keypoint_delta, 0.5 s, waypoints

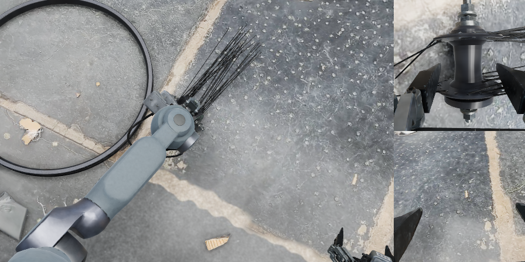R 367 1094 121, 29 56 77, 93 4 -38, 101. L -33 1280 484, 7 89 45, 70 -37 61, 62. Camera 1333, 0 95 32, 100 0 0

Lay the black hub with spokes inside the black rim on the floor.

L502516508503499503496502498
